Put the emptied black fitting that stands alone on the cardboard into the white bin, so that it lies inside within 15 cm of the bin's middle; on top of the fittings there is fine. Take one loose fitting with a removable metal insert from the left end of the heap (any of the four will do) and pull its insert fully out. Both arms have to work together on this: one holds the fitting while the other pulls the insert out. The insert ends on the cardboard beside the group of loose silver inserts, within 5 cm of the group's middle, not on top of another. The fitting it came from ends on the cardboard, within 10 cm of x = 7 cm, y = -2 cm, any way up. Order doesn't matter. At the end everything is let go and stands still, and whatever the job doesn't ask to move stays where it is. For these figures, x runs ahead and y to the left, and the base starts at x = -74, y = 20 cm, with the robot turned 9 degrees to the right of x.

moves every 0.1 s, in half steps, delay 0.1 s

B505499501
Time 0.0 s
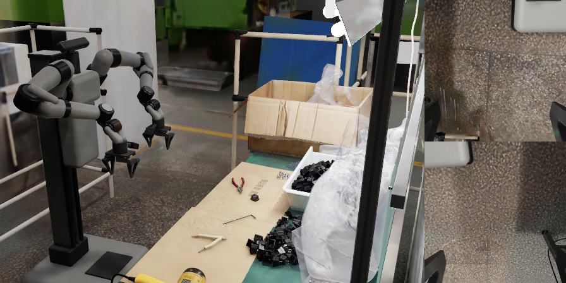C520 R409692676500600497592499460090e339605649 L438696764498600499407498537089e413608835

B510497500
B514496500
B517494500
B518494500
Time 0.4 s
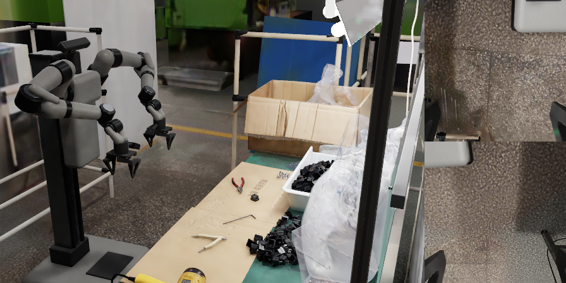C520 R411692676500600497592499460090e340605648 L439696763498600499407498537089e414608834

B518493500
B519493500
B519493500
B519494500
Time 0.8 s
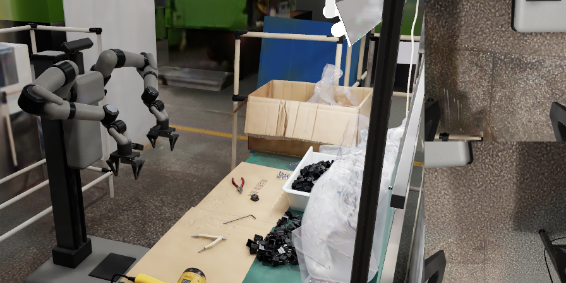C520 R415692672500600497592499460090e345605645 L444696760498600499407498537089e418608831

B519494500
B518494500
B518493500
B518493500
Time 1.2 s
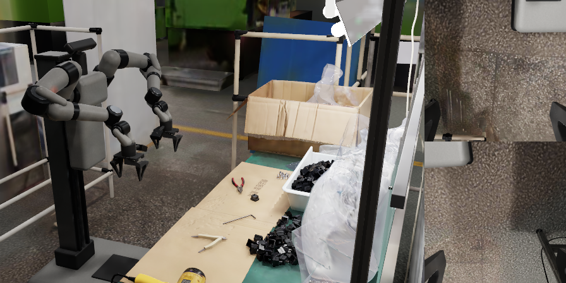C520 R419692669500600497592499460090e349605642 L448696756498600499407498537089e422608828

B518493500
B518493500
B518494500
B519494500
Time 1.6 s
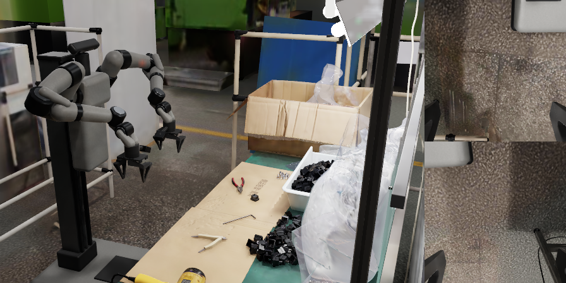C520 R423692666500600497592499460090e353605639 L451696753498600499407498537089e426608825

B519494500
B519493500
B519493500
B518493500
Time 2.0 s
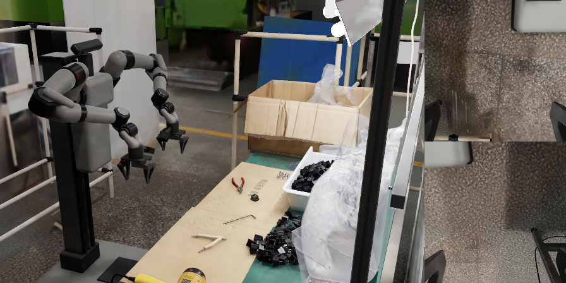C520 R427692663500600497592499460090e357605636 L456696750498600499407498537089e430608822

B518493500
B518493500
B518494500
B518494500
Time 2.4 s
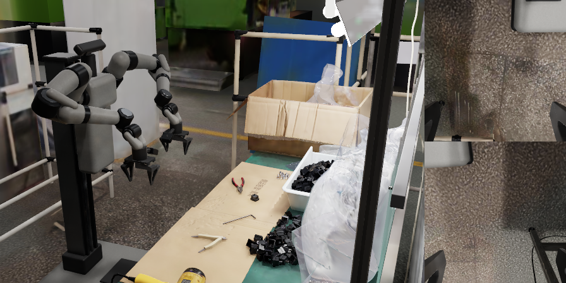C520 R431692660500600497592499460090e360605632 L459696747498600499407498537089e434608819

B519494500
B519493500
B519493500
B519493500
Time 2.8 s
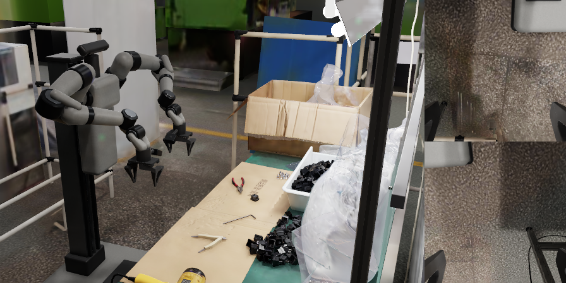C520 R435692657500600497592499460090e364605629 L463696744498600499407498537089e438608815

B518493500
B518493500
B518494500
B518494500
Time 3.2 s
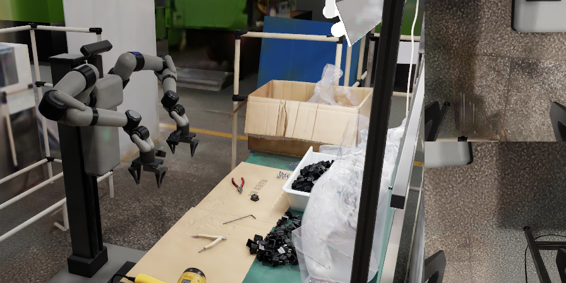C520 R438692654500600497592499460090e368605626 L467696741498600499407498537089e441608813

B518494500
B518493500
B519493500
B519493500
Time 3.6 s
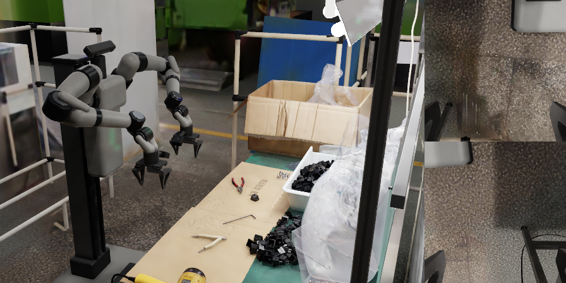C520 R443692650500600497592499460090e372605623 L471696738498600499407498537089e446608809

B519493500
B519493500
B518494500
B518494500
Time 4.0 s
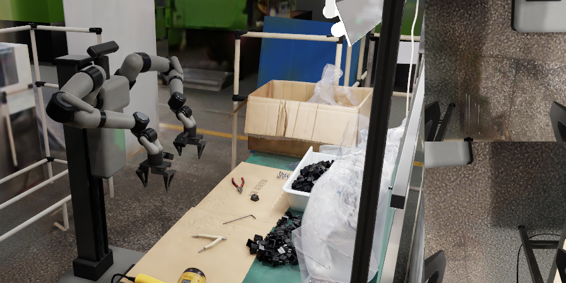C520 R447692647500600497592499460090e376605620 L475696734498600499407498537089e450608806

B518494500
B518493500
B518493500
B519493500
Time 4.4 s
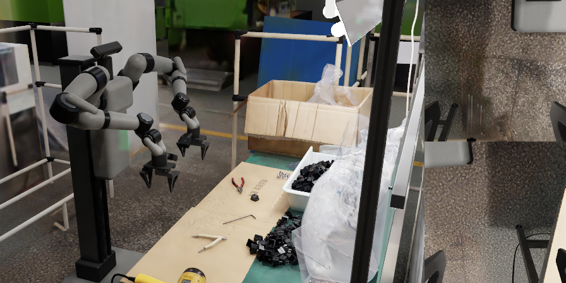C520 R451692644500600497592499460090e380605617 L479696731498600499407498537089e454608803

B519493500
B519493500
B519494500
B518494500
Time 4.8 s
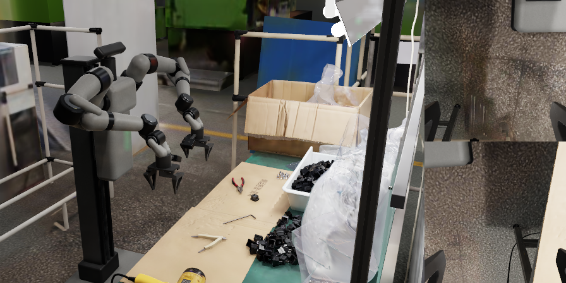C520 R455692641500600497592499460090e384605614 L483696728498600499407498537089e458608800

B518494500
B518493500
B518493500
B518493500
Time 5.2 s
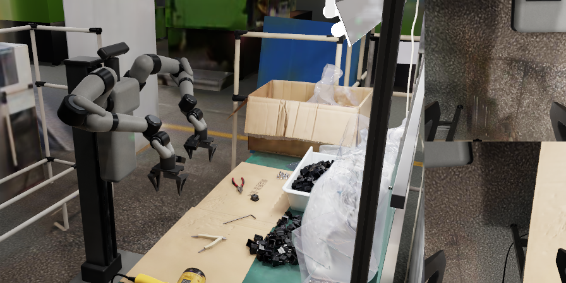C520 R459692638500600497592499460090e388605610 L487696725498600499407498537089e462608797

B519493500
B519494500
B519494500
B518494500
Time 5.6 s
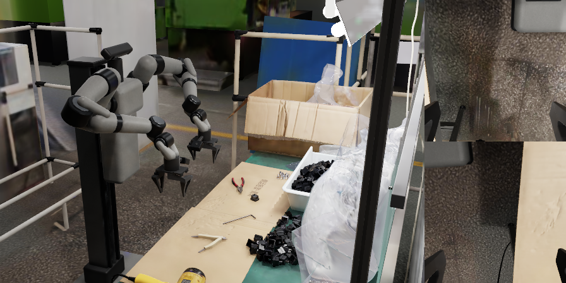C520 R463692635500600497592499460090e392605607 L491696722498600499407498537089e466608794

B518493500
B518493500
B518493500
B519493500
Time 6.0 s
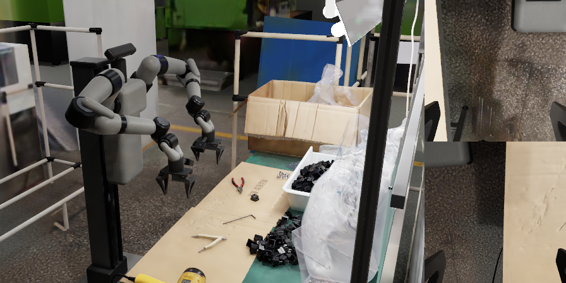C520 R467692632500600497592499460090e396605604 L495696719498600499407498537089e470608790

B519493500
B519493500
B519493500
B518494500
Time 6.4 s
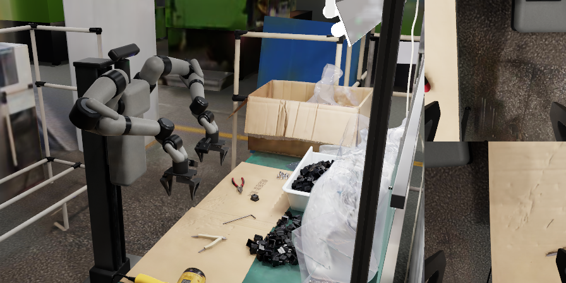C520 R471692628500600497592499460090e400605601 L499696716498600499407498537089e474608787

B518494500
B518494500
B518493500
B518493500
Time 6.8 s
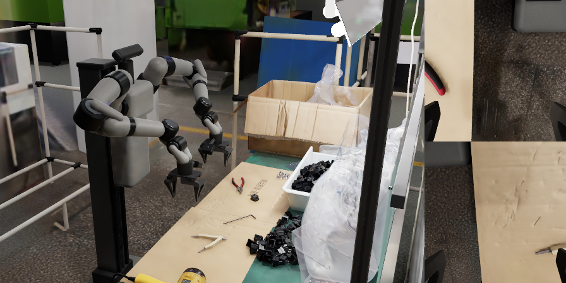C520 R475692625500600497592499460090e404605598 L503696713498600499407498537089e478608784

B519493500
B519493500
B519494500
B519494500
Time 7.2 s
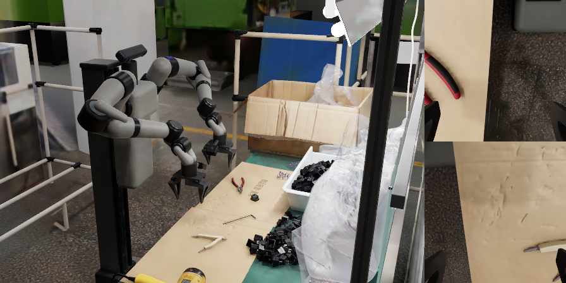C520 R479692622500600497592499460090e408605595 L507696709498600499407498537089e482608781

B518494500
B518493500
B518493500
B518493500
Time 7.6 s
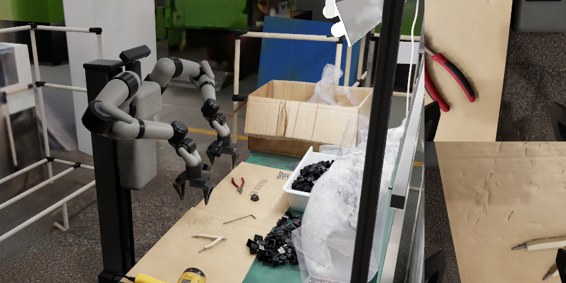C520 R483692619500600497592499460090e412605592 L511696706498600499407498537089e486608778

B518493500
B518493500
B519493500
B519494500
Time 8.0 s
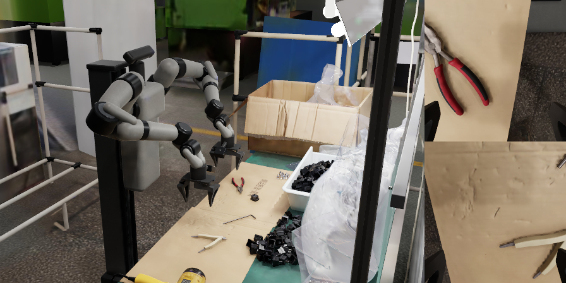C520 R486692616500600497592499460090e416605589 L515696703498600499407498537089e489608775

B519494500
B519494500
B518493500
B518493500
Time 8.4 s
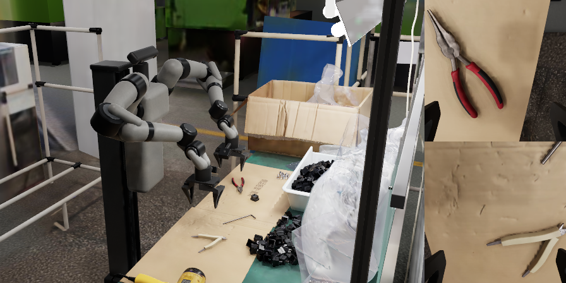C520 R490692613500600497592499460090e420605586 L519696701498600499407498537089e493608772

B518493500
B518493500
B519494500
B519494500
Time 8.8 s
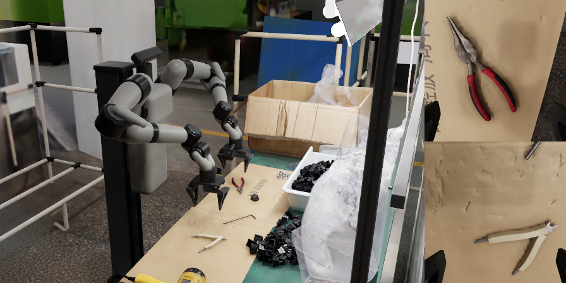C520 R494692610500600497592499460090e424605582 L523696697498600499407498537089e497608768

B519494500
B518493500
B518493500
B518493500
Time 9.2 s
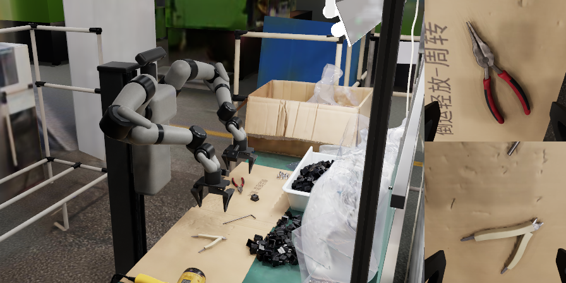C520 R498692607500600497592499460090e428605580 L526696694498600499407498537089e501608766

B518493500
B518494500
B519494500
B519494500
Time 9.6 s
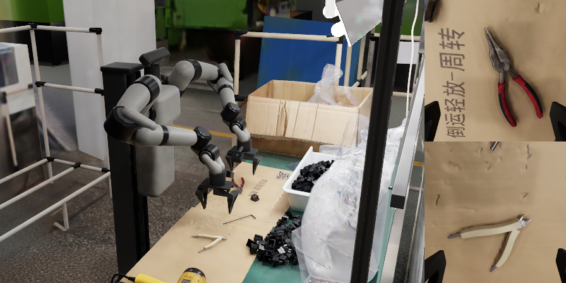C520 R502692603500600497592499460090e432605576 L531696691498600499407498537089e505608762

B519493500
B518493500
B518493501
B518493500
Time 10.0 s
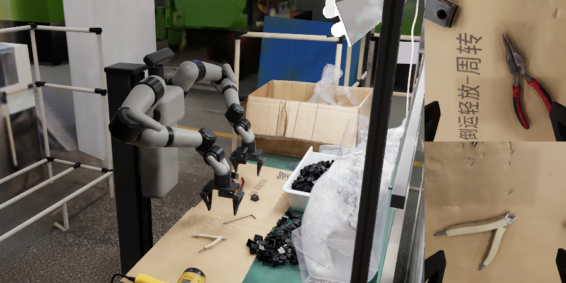C520 R506692600500600497592499460090e436605573 L535696688498600499407498537089e509608759

B518493500
B519493500
B519494500
B519494500
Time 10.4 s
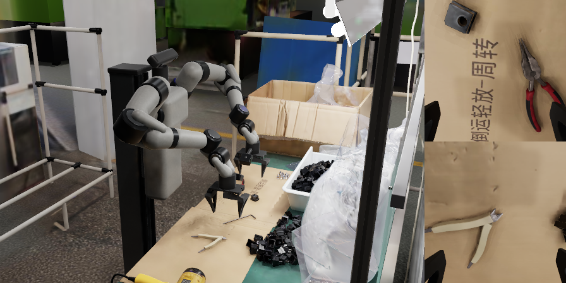C520 R510692597500600497592499460090e440605570 L539696684498600499407498537089e513608756

B519494500
B513495500
B509496500
hold
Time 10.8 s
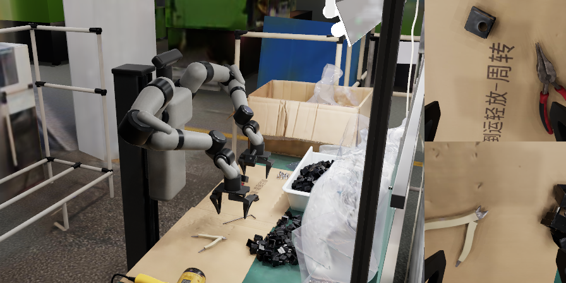C520 R514692594500600497592499460090e443605567 L542696682498600499407498537089e517608753

hold
hold
hold
hold
R505502502499494498460 L500502500500500500460
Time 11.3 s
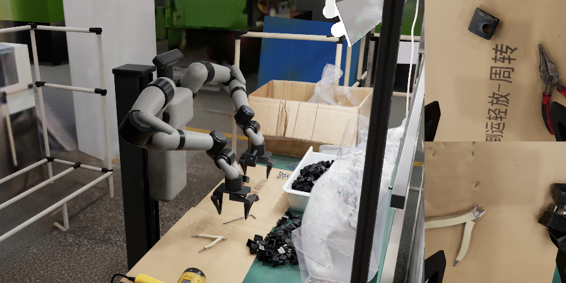C520 R515692594500600497592499460090e444605566 L543696681498600499407498537089e518608753

R510504505497488499460 L499502498500502500460
R517506511496476500472 L499502498500502500468
R523506515495470498492 L499502496500504500489
R521502511497476497500e518484508 L499502496e504480488
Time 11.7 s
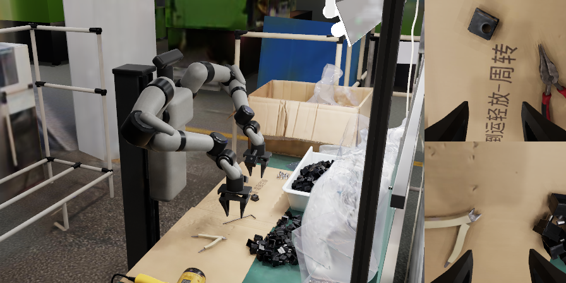C520 R517693595502600495596497471045e446605567 L543696681498600499407498537042e518608752

R521504509495476498500e521482509 L500502494e505478485
R529500508494472496500 L509496490499506496500
R530498510494474496500 L508496486499506496500
R519506510495476498500 L502504493499506498500
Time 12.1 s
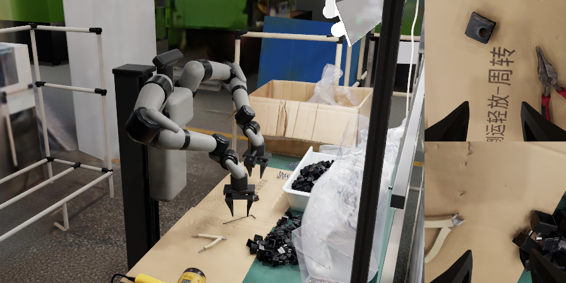C520 R521694597505600493599494487046e449603568 L542696681497600500408497539042e518605751

R521508511495472498500 L501506491499508498500
R519506510496476500500 L502504493499506498500e506488487
R521504509495476498500 L500502489500508500500e507486484
R522506513495470498500 L505500485499510498500
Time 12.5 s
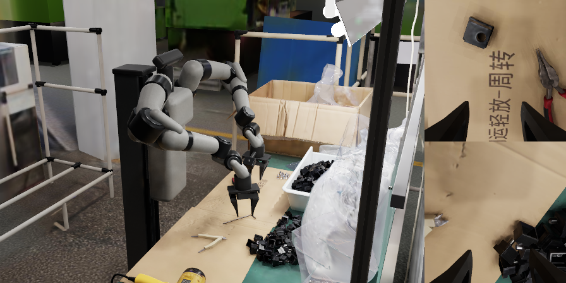C520 R526695600508599490599493507046e452604568 L542697680497600500410497543042e519604749

R519506510496476500500e520492507 L505500485499508498500
R519504510493476498500e520492507 L500504489499508498500
R526502511494472496500 L498506490500510500500
R524502512496474495500 L499504492500510500500e506490487
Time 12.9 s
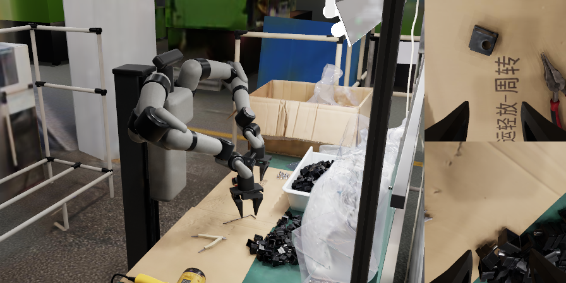C520 R529696602511599489596492525046e455603569 L542697677498600499412499548042e520604748

R523506508495476498500 L501504491502508499500e507488484
R525506510494472496500 L501502487499508498500
R521504511495476498500 L502502484499508498500
R520506512495474498500 L502502489499508498500
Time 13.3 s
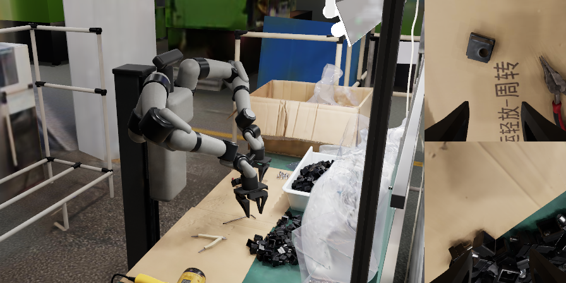C520 R534697604515598488590491542046e458604570 L542698676498600500415498552042e521603746

R524506512495470498500 L502504489499510498500
R521506509495476498500 L500504489499510498500
R523504510494476496500 L499504492499510498500
R527504513494470496500 L498506490500510500500
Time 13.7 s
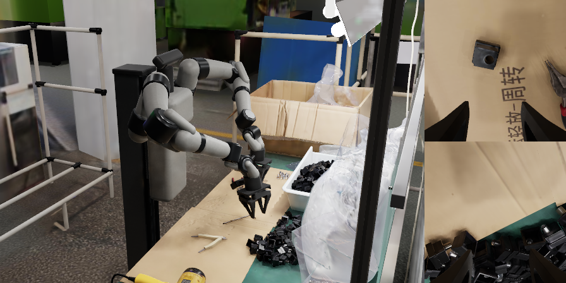C520 R538698606518597487581492558046e461605570 L542699674499600499418500557042e522603745

R522504513497476497500 L499506492502508499500e508494486
R523502510497476497500 L498504490502508499500e507492484
R528502511494470496500 L499502485500510500500
R528500511496476495500 L501502487497508499500
